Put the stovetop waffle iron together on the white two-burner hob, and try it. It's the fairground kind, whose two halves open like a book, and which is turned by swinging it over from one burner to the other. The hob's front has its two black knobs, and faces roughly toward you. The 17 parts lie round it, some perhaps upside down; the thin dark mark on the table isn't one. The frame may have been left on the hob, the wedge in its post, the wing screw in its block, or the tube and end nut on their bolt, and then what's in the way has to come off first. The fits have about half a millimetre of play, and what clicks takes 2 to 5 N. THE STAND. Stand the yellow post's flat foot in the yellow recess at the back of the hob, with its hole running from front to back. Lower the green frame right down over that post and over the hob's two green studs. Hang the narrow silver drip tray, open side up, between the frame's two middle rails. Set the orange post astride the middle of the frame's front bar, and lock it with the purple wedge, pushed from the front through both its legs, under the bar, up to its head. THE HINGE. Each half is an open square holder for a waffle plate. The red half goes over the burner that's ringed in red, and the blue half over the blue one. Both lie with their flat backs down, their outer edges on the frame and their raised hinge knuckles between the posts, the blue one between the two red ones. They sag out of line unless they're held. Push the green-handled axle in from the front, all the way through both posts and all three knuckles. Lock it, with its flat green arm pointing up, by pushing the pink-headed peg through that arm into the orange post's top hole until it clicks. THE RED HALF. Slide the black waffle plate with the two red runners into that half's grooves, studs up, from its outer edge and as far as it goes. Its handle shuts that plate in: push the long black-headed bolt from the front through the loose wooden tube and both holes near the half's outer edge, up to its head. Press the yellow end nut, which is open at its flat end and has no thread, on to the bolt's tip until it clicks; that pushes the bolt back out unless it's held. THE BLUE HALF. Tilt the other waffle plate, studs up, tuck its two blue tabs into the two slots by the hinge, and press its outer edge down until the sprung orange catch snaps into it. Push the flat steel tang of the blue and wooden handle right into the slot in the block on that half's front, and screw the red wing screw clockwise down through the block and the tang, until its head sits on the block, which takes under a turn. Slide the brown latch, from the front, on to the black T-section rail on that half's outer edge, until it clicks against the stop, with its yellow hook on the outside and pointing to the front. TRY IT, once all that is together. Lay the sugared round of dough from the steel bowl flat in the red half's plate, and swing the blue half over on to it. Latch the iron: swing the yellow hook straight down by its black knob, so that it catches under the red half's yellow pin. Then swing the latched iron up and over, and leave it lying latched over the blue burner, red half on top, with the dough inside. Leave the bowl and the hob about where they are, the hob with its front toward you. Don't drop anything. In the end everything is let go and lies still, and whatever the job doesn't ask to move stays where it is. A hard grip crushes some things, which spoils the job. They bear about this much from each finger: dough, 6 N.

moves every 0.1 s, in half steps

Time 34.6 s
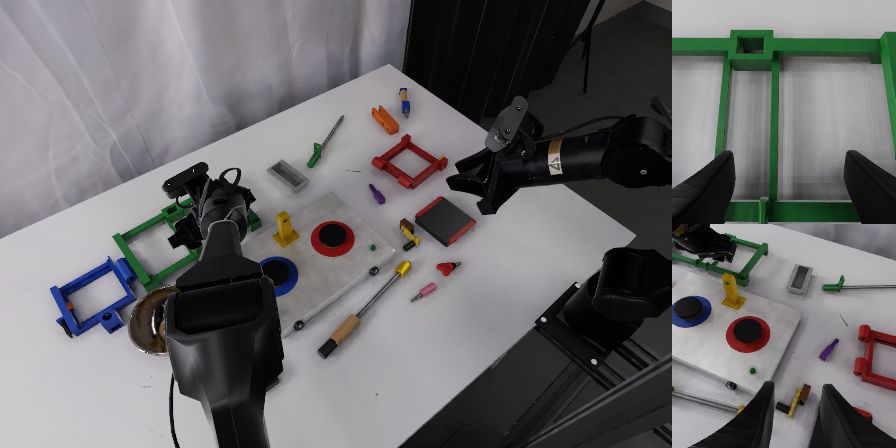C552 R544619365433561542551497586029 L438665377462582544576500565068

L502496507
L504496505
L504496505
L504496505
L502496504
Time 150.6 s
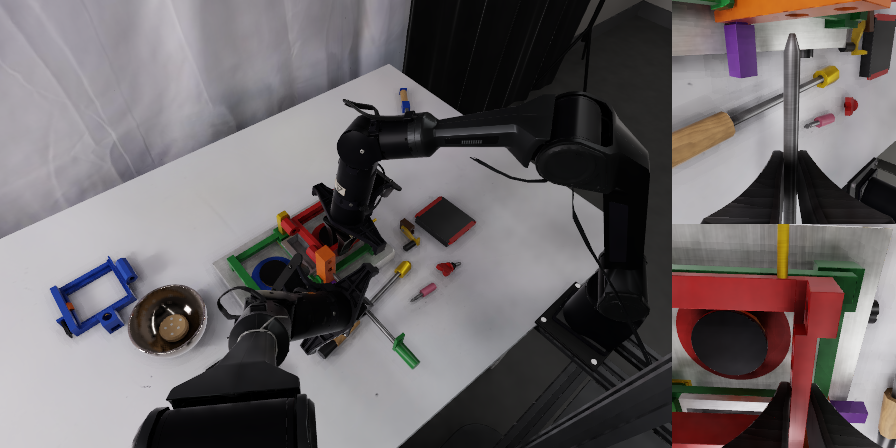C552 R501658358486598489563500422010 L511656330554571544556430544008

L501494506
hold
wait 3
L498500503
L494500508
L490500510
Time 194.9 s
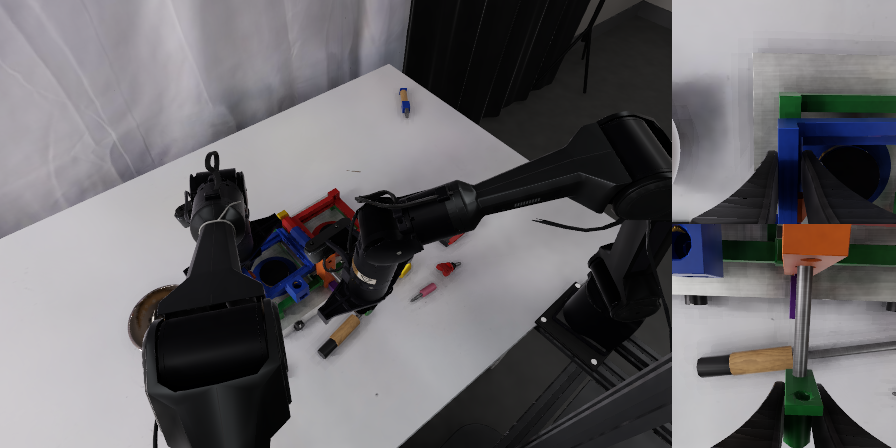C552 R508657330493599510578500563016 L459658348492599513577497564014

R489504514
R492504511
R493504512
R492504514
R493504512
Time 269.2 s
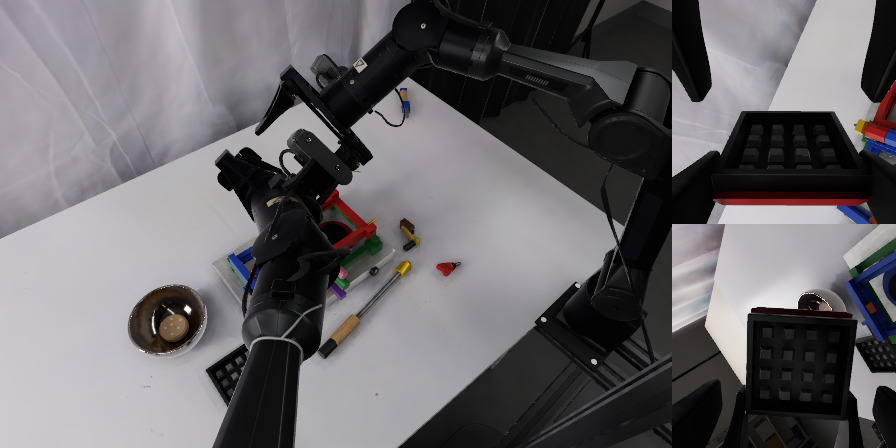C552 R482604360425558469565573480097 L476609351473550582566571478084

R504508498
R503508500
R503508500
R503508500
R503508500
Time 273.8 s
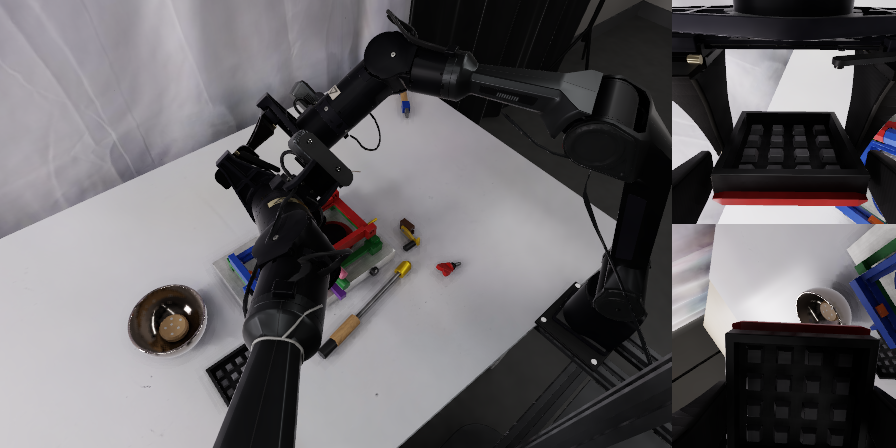C552 R474612356425558467566572478084 L476609351473550582566572478094

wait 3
L503490482
L508480466
R510494510508498496490 L495466446502492494500
R517490520516496492490 L481458438501486488500
R531510528528490483490 L462466431500478477500
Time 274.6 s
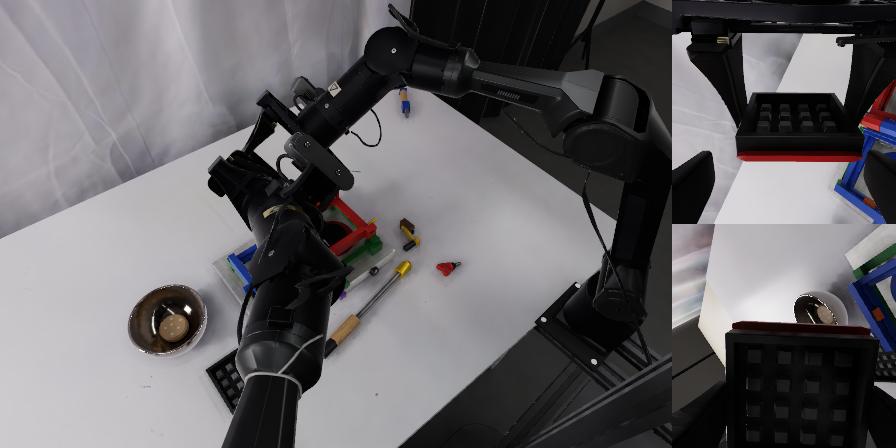C552 R475611357427561468567572483084 L476604344472550582569570481093

R542536537534488478490 L450478427497474470500
R534538531527492480490 L460490447496480475500
R538548536527490480490 L464506445498480473500
R546556539531488478490 L466518439500478470500
R539546532524488481490 L474514451501482476500
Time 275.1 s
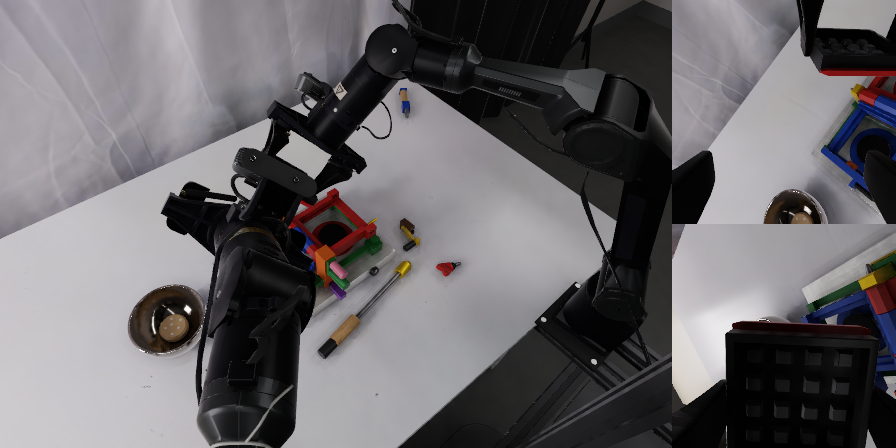C552 R481619363438575477576565502084 L468604332470557576583555492093

R545550536527488478490 L476518449503480472500
R551552538530486477490 L476522445504478468500
R543546532524488481490 L479516454504482475500
R549548534524486478490 L484518455506482472500
R556548539528484476490 L483524450507478470500
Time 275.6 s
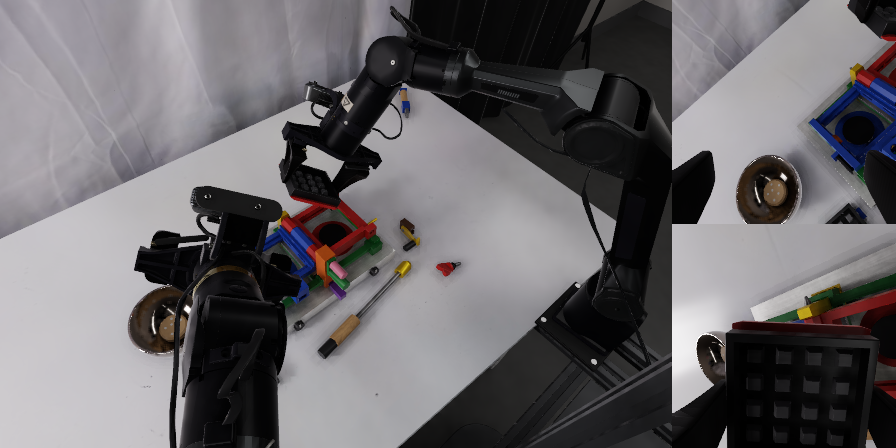C552 R489628369450585485583552520084 L464609322470562572592539505093

R548538533523486480490 L486518459508482476500
R554538538524484478490 L488520459510480473500
R560540540526482475490 L488522453513476470500
R550532533521486478490 L491514466512482477500
R558532536522484477490 L494516465514480475500
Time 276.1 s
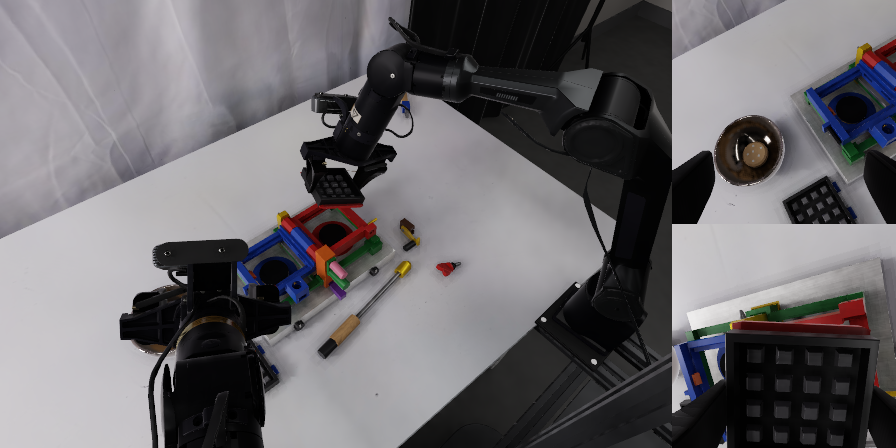C552 R498636375464593494586536536084 L461615312471566570596521520093

R564534541525480474490 L492516461516476475500
R553524532520484480490 L493510470516480479500
R560524537521482476490 L494510475514480481500
R566526542523480472490 L494508478514482481500
R553518532520484477490 L495504484514486485500
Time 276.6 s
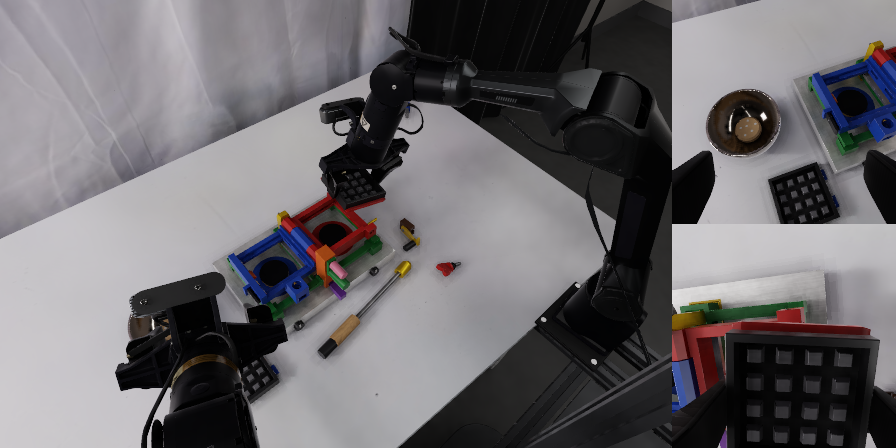C552 R508643381478598502584517551084 L460620305471566569594506534093

R558522536521484476490 L498496493510492493500
R556522535518484476490 L498490503508498499500
R555520534517484478490 L496488505507498500500
R542526527513488482490 L496488505506500502500
R528530519510492487490 L496488505506500502500
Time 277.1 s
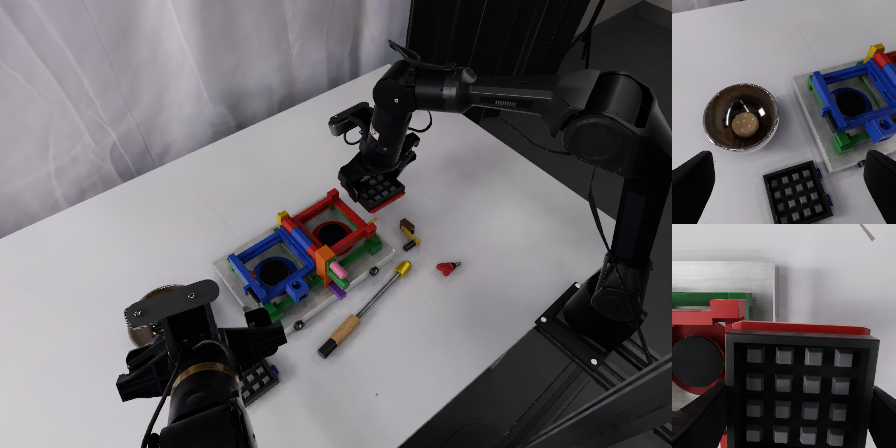C552 R516648386490599510580502560084 L460620305471566569593503536093

R518530513508494493490 L498490503
R512528511506496495490 L499492502
R510522510505496496490 L499496502
R504518505
R500516500
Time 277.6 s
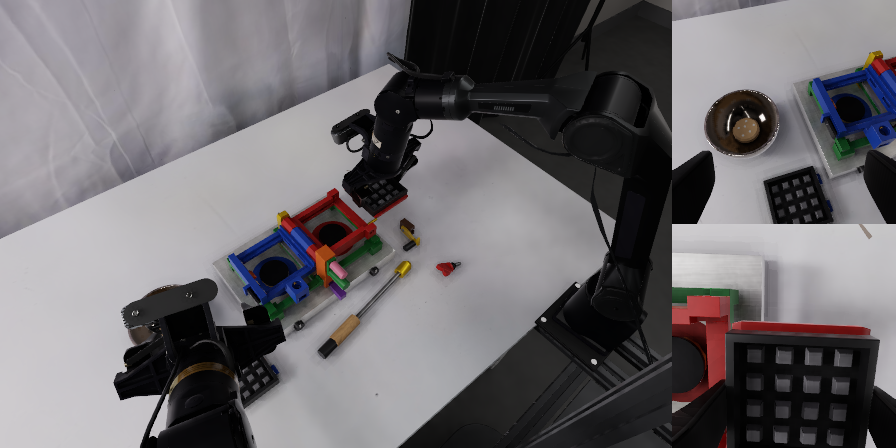C552 R517652387492599512578498563084 L460619305471564571593503536093

R497516498
R495518496
R495518496
R498514499
R502510501
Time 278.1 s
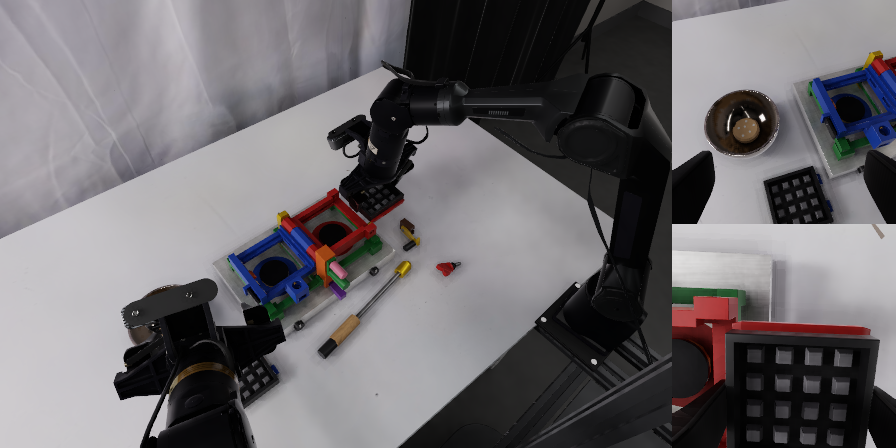C552 R516654386492599512577498563084 L460619305471564571593503536093

R505506504
R505506504
R505506504
R505506504
R505506504
R503504502
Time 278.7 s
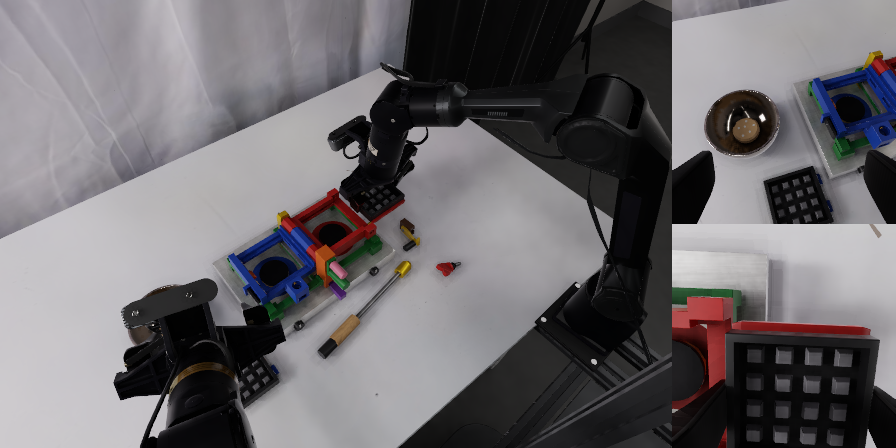C552 R517655386493599513578497563084 L460619305471564571593503536093

hold
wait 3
R497502498
R494502495502498501490
R490504493
R490506493
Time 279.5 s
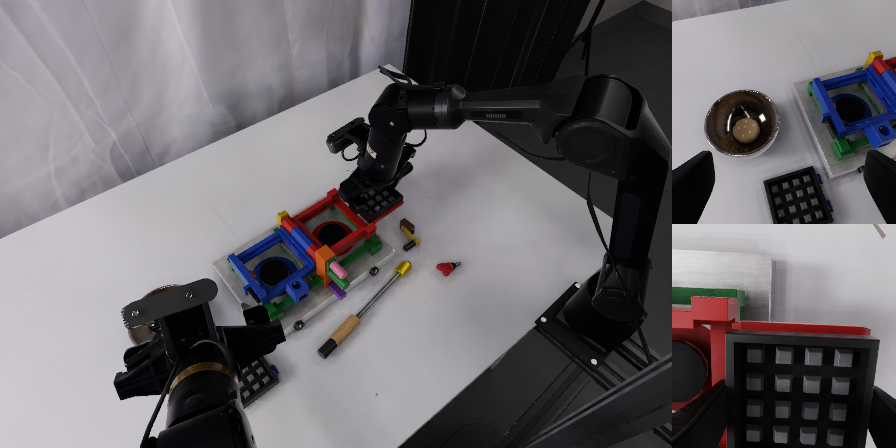C552 R516655385493599514577497563084 L460619305471564571593503536093

R490506493
R490506493
R490504493499500502490
R489502494
R486502492
R484502488
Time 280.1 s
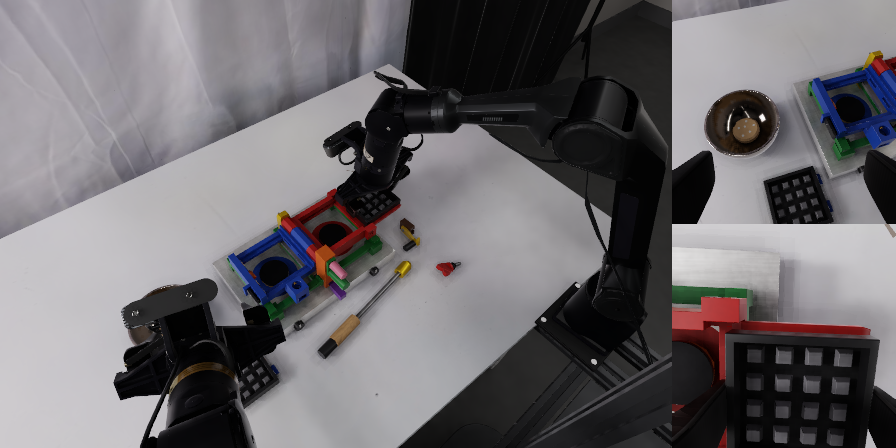C552 R514656384493599514577497564084 L460619305471564571593503536093

R482502487
R482502487498500503490
R484502488
R484502488
R482502487
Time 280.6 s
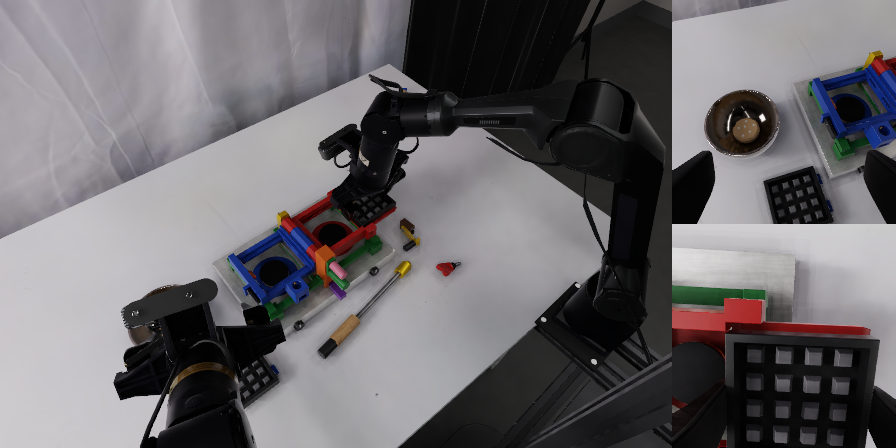C552 R512656383492599514577497564084 L460619305471564571593503536093

R482502487498502503490
R487502488
R490502490
R490502493
R490502493
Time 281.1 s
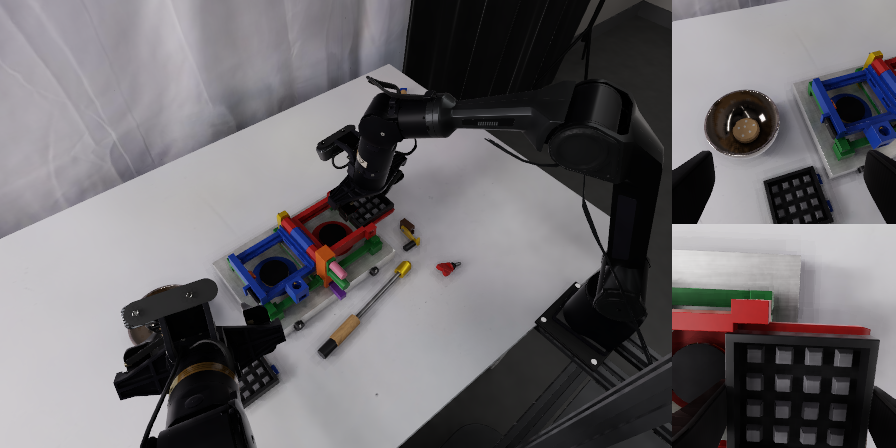C552 R511656382492599514577497563084 L460619305471564571593503536093

R490502493
R492502494
R494502495
R494502495
R495502496
R495502496
R497502498
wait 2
R505500506
R513496512
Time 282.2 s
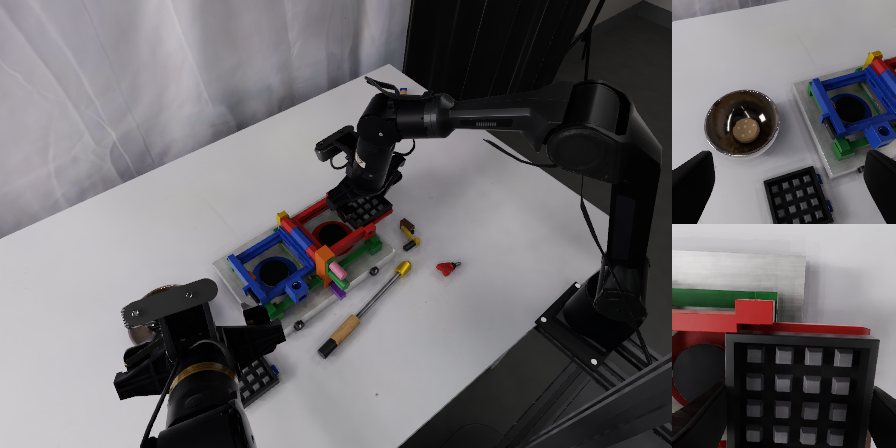C552 R511656382491599513577498563084 L460619305471564571593503536093

R518496516
R523494520503500500490
R529492524
R534492525
R532492524
